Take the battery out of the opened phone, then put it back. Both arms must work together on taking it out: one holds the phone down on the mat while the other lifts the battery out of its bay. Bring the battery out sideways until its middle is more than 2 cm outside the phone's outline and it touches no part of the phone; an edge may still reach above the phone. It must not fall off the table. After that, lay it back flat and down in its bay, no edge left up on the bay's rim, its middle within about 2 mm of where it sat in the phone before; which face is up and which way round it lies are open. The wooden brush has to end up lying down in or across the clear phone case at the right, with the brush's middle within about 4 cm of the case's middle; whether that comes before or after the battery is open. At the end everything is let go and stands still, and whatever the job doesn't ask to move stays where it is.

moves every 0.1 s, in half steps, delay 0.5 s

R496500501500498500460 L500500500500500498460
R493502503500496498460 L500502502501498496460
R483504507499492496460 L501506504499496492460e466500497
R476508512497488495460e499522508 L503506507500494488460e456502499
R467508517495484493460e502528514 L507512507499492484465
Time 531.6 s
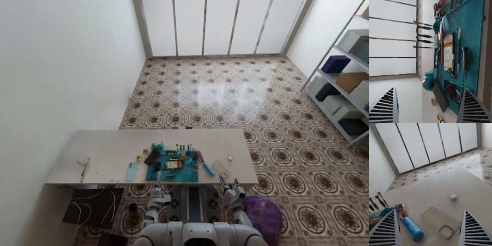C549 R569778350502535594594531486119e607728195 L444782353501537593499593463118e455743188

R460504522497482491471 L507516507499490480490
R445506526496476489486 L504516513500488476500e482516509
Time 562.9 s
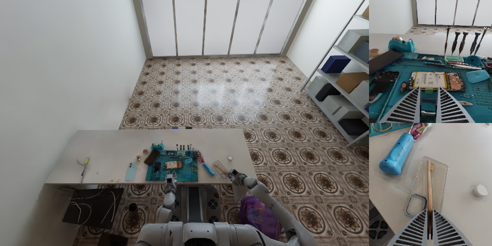C549 R580816369477580555569474568006e626744248 L459806376494551586600500507029e433775226

hold
hold
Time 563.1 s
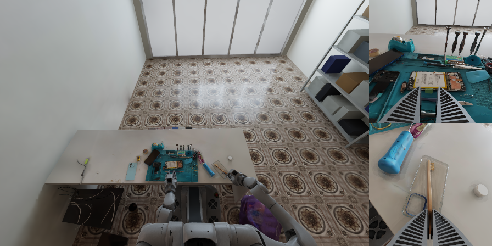C549 R580817370477580555569473567006e626745248 L459806376494551586600500507029e433775226

hold
hold
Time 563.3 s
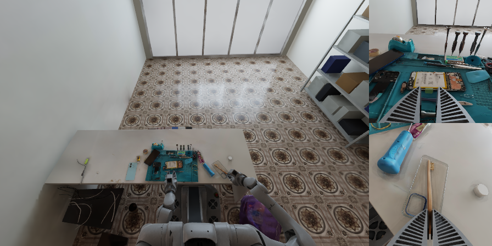C549 R580817370477580556569473567006e625746247 L459806376494551586600500507029e433775226

R500502500500500500516
R500502500500500500516
R500500500500500500510
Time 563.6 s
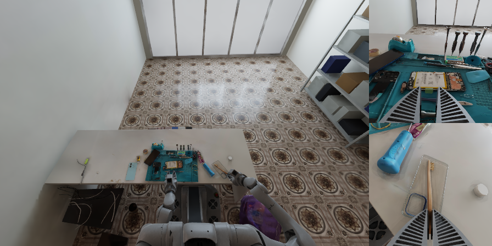C549 R580817370477580556569473567006e625746247 L459806376494551586600500507029e433775226

hold
hold
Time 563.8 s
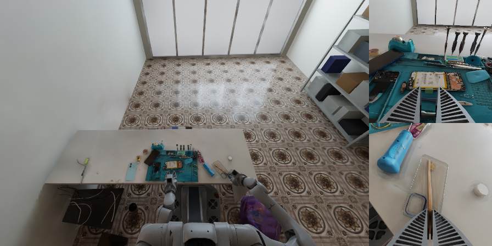C549 R580818370477580556569473567006e625746247 L459806376494551586600500507029e433775226

hold
hold
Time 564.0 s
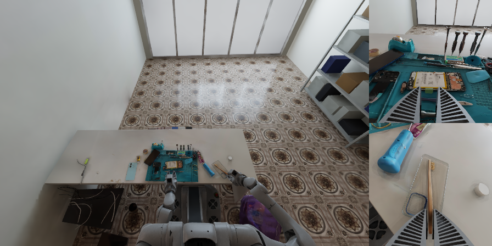C549 R580818370477580555569473567014e625746247 L459806376494551586600500507029e433775226

hold
R500492498
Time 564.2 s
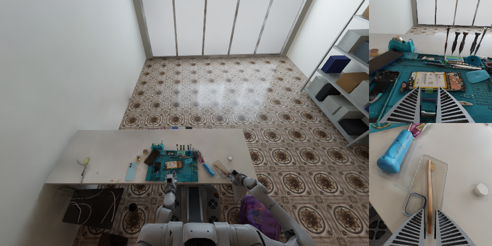C549 R580818370477580556569473567019e625746247 L459806376494551586600500507029e433775226

R500482498
R503460494
R504442490
R503430482
R503422478
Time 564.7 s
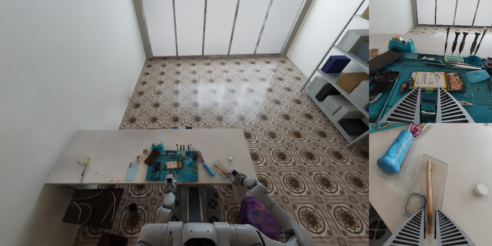C549 R580818370477580555569473567019e625746247 L459806376494551586600500507029e433775226

R503438482
R502456486
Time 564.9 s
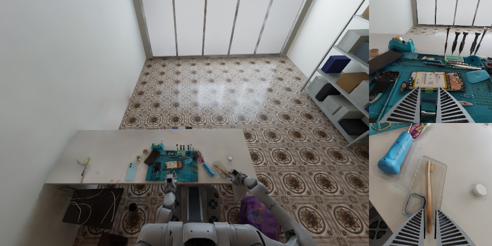C549 R580815370477580555569473567020e625745248 L459806376494551586600500507029e433775226

R501476492
R500494498
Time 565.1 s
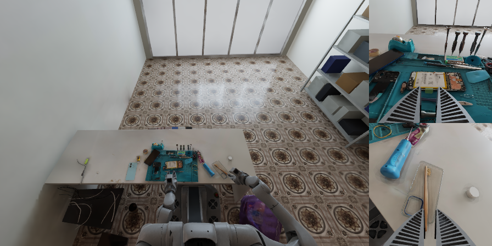C549 R581808369477580556569473567020e626744248 L459806376494551586600500507029e433775226

hold
hold
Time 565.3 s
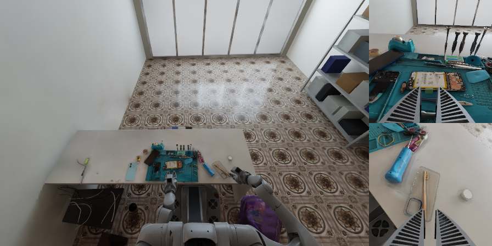C549 R582800367477580556569473567020e627742248 L459806376494551586600500507029e433775226

hold
hold
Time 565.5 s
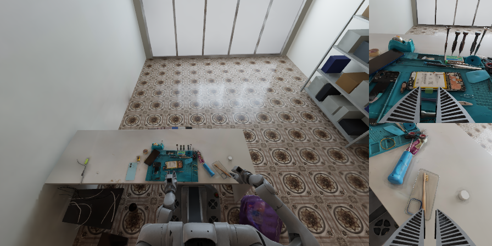C549 R582796366477580555569473567020e627742248 L459806376494551586600500507029e433775226

hold
hold
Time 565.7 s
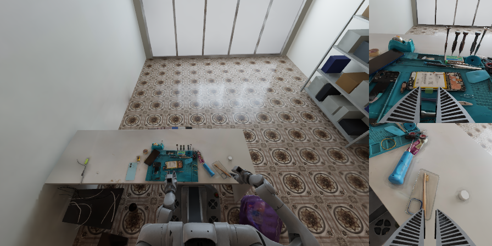C549 R582796366477580555569473567020e627742248 L459806376494551586600500507029e433775226

hold
hold
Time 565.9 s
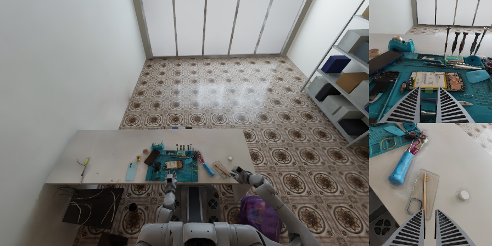C549 R582796366477580555569473567020e627742248 L459806376494551586600500507029e433775226

hold
hold
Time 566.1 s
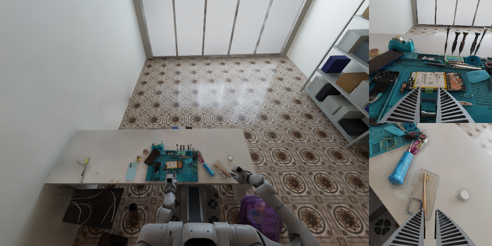C549 R582796366477580555569473567020e627742248 L459806376494551586600500507029e433775226

hold
hold
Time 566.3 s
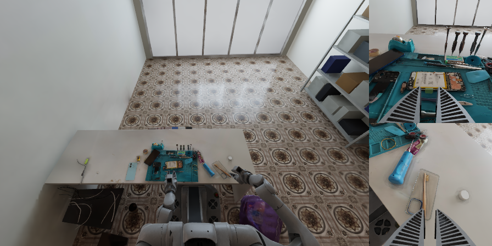C549 R582796366477580555569473567020e627742248 L459806376494551586600500507029e433775226

hold
hold
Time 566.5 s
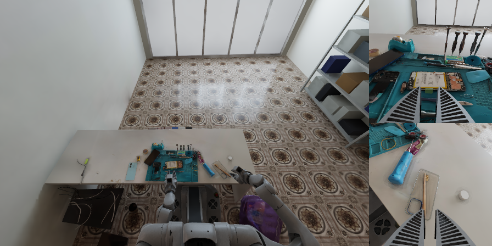C549 R582796366477580555569473567020e627741248 L459806376494551586600500507029e433775226

done
